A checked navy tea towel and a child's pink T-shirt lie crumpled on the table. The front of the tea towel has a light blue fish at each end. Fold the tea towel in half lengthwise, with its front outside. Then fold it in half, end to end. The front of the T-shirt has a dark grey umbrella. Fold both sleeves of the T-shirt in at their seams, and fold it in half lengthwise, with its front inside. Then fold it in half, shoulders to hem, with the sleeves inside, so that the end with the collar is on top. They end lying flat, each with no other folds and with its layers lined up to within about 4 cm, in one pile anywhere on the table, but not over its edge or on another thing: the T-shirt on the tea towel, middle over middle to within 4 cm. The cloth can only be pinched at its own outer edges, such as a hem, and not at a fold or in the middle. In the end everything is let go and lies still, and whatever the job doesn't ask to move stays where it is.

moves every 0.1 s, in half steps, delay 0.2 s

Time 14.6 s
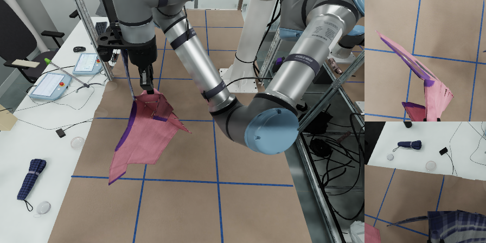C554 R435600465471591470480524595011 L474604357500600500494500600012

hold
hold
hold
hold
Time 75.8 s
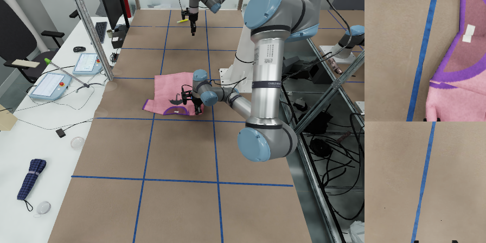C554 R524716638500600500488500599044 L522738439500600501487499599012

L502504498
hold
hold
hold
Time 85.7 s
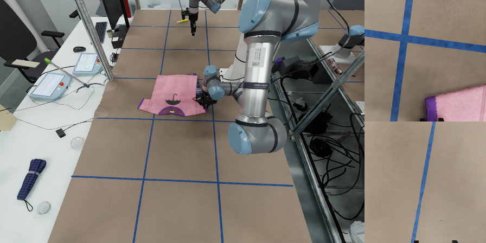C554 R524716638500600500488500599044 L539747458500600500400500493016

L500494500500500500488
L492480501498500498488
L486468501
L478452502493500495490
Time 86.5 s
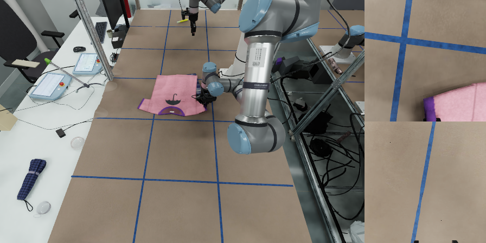C554 R524716638500600500488500599044 L538741458502600498400502494013

L452428505485506489490
L444434505487508489490
L438440506489510489490
L430454507489510489490
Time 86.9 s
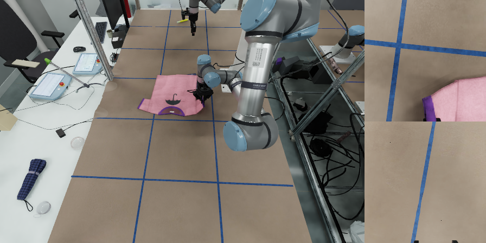C554 R524716638500600500488500599044 L533733459506599491400506496012

L426466507491512489490
L422486508491514489490
L422502508493516489490
L424520507495518488490
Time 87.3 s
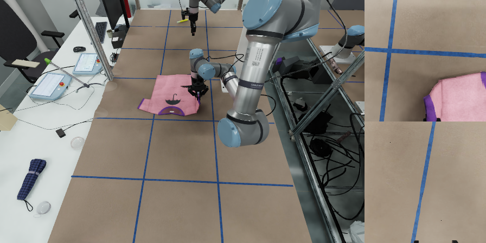C554 R524716638500600500488500599044 L525727460510599486401510500012

L428532507497518486490
L438538506499518486490
L448542503501518486490
L462536502501516490490
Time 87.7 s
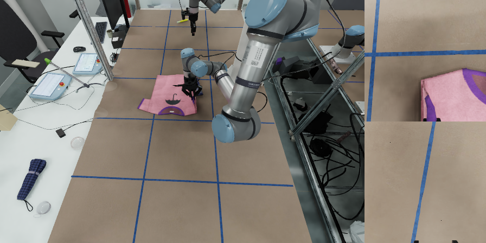C554 R524716638500600500488500599044 L517728461514598483401515507012

L472528501501514492490
L482520502501508494490
L490512499500506496490
L494508499
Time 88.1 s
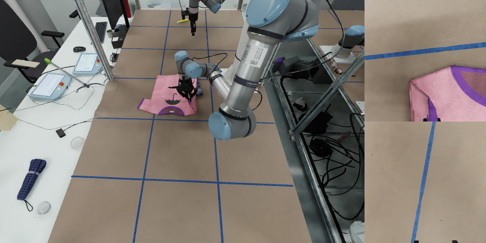C554 R524716638500600500488500599044 L512732461517597482403520513012

L496504498
L498504496
L498504496
L498504496
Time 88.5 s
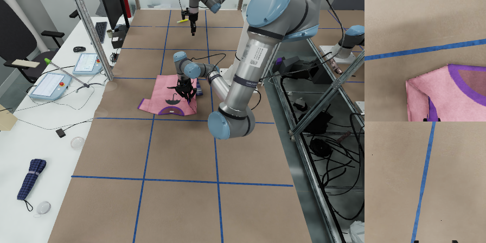C554 R524716638500600500488500599044 L511733462518597482403521515012

L498502496
L498502496
L498502496
L498502496
L498502496
L498502496
L498502496
L498502496500498500533
L498502496500498500533
L498502496500498500533
L498502498500500500533
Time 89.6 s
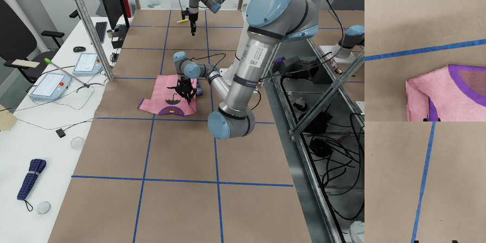C554 R524716638500600500488500599044 L511733462518597482403521515012

L498502498500500500527
L498502498500500500511
hold
hold
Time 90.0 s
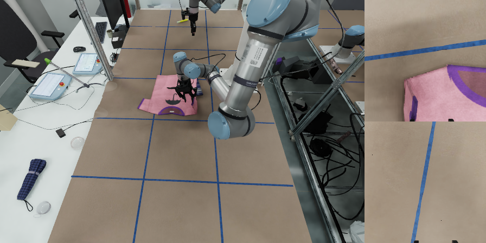C554 R524716638500600500488500599044 L511734461518597482403521515045

hold
hold
hold
hold
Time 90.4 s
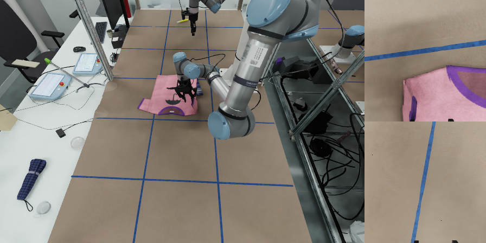C554 R524716638500600500488500599044 L511734461518597482403521515045

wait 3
L500488502
L498478502
L478456506502500502500
L459436512
L411426515507502505500
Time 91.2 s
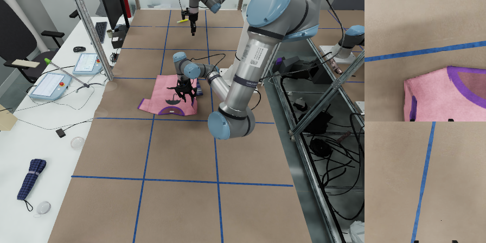C554 R524716638500600500488500599044 L511733461518597481403521515045

L369422517509504507500
L319436520513506511500
L283452517515508513500
L257478520515508515500
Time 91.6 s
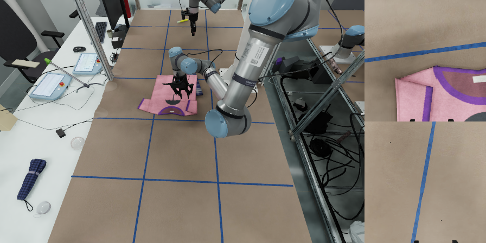C554 R524716638500600500488500599044 L502725463517597484403519516045

L243498519518508516500
L238524518518508516500
L238544518518508516500
L250566517515508515500
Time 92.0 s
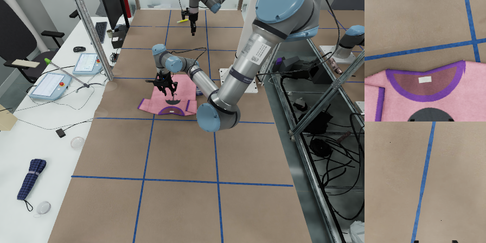C554 R524716638500600500488500599044 L474722465511599489403513520045

L262582515515508515500
L298596512513506513500
L332606510511506511500
L384600505507504507500
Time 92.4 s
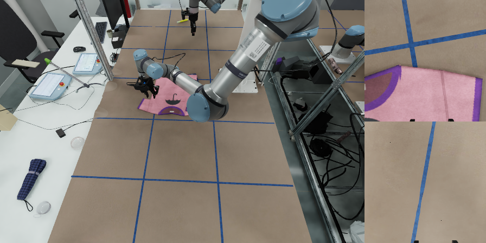C554 R524716638500600500488500599044 L444730467504600496403505524045

L426592503505502506500
L458568502
L478548502
L492532505
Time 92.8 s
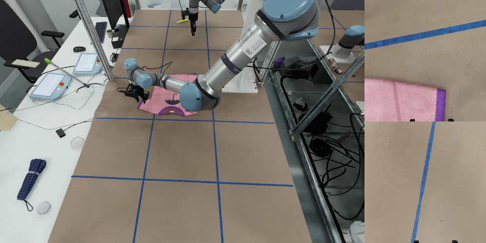C554 R524716638500600500488500599044 L428742468501600499403501526045

L499518506
L501510506
L503506506
L503504506
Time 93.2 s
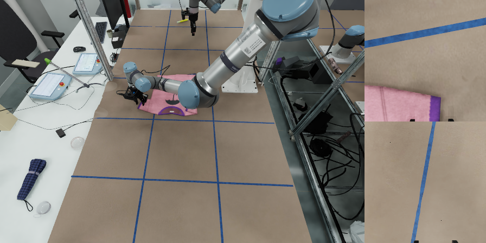C554 R524716638500600500488500599044 L426746467500600500403500525045

L503502506
L500502504
L500500504
hold
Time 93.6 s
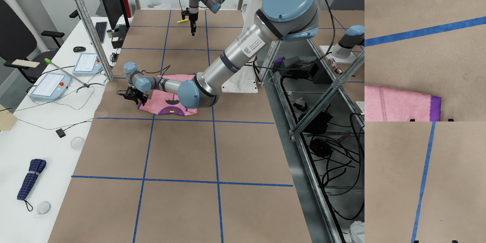C554 R524716638500600500488500599044 L426747468500600500403500525045

hold
hold
hold
hold
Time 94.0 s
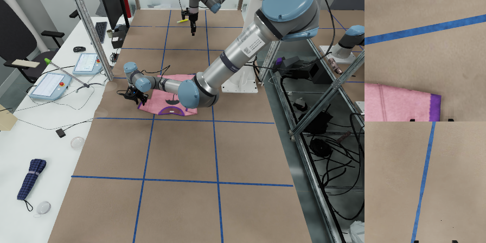C554 R524716638500600500488500599044 L426747468500600500403500526045

L500500498500500500460
L500500498500500500460
L498500500500500500460
hold
L496500500500500500466
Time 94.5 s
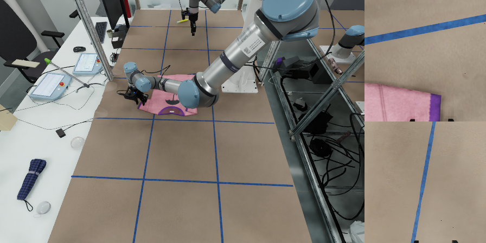C554 R524716638500600500488500599044 L426747468500600500403500526040

L494500501500500500481
L496496500500500500489
L496492500500500500489
L502478500498500500489
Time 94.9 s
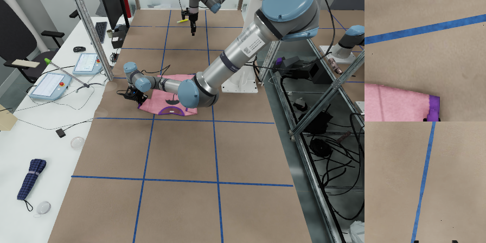C554 R524716638500600500488500599044 L426747468500600500403500526012

L508464499498500502490
L516448498495498507490
L522436494491498509490
L527428493489496511490
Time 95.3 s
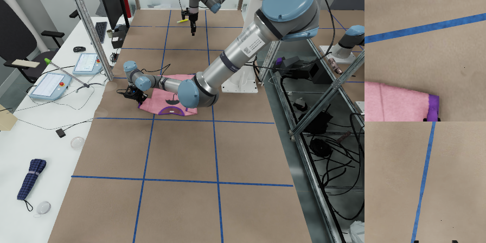C554 R524716638500600500488500599044 L426745469500600499403500526012

L533424493487496513490
L542428494487494513490
L550432495487492513490
L558438494489492513490
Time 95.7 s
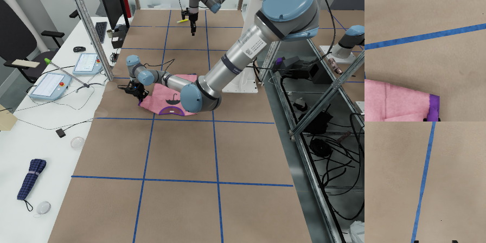C554 R524716638500600500488500599044 L429737468495600495403497525012

L564444494489490513490
L570456493491488513490
L574468493491488513490
L578488492493486513490
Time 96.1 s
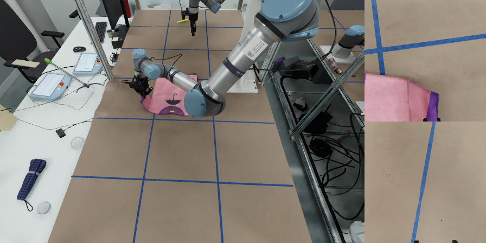C554 R524716638500600500488500599044 L435729468490599490403493522012

L578504492495484513490
L574522493497482512490
L570534493499480514490
L560540492501480514490
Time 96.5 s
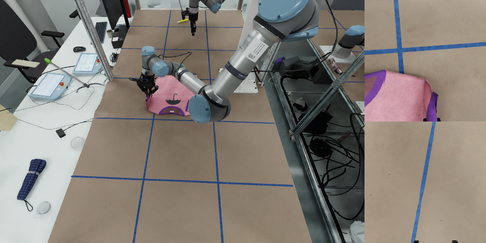C554 R524716638500600500488500599044 L444727467486598486402488516012

L550542495503480514490
L536536496503484512490
L526528497503488508490
L516520498503492506490
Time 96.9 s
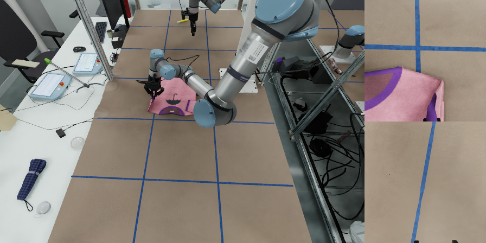C554 R524716638500600500488500599044 L451731466481597485402482508012

L512512499
L510510497
L508508497
L506506497
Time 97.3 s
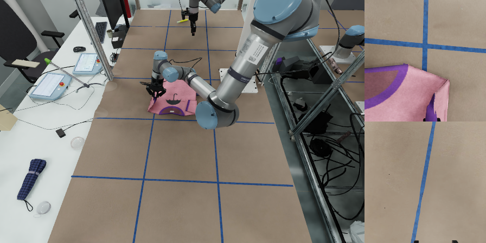C554 R524716638500600500488500599044 L453733466479597486402479504012

L506506497
L504506498
L504504498
L504504498
L504504496
L504504496
L504504496
L504504496
L504504498
L504504498
L504504498500500498533
L504504498500500498533
